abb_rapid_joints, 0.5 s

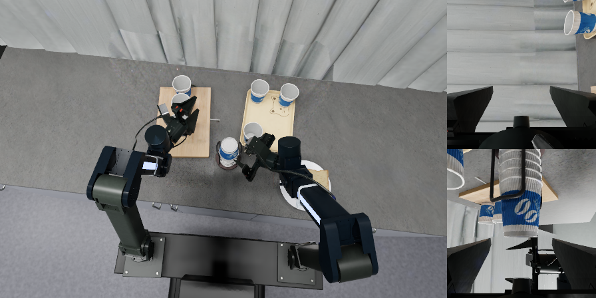R joints 14 91 37 12 -41 -30, 332 -53 194, 41 76 -50, -88 47 0, 83. L joints -8 112 39 76 24 -90, 463 116 255, 86 -51 0, -1 -1 -100, 82. Camera 56 6 1002, 33 1 -94, 6 -100 1
T_ROB_R: MoveAbsJ [13.8,91.2,37.3,12.0,-41.1,-29.8], vmax, fine, tool0;
T_ROB_R: g_MoveTo 82.5;
T_ROB_L: MoveAbsJ [-8.3,112.2,38.7,75.8,24.0,-90.0], vmax, fine, tool0;
T_ROB_L: g_MoveTo 82.3;

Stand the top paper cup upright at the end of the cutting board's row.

T_ROB_R: MoveAbsJ [20.3,102.2,40.8,23.3,-35.9,-24.1], vmax, fine, tool0;
T_ROB_R: g_MoveTo 72.6;
T_ROB_L: g_MoveTo 83.8;
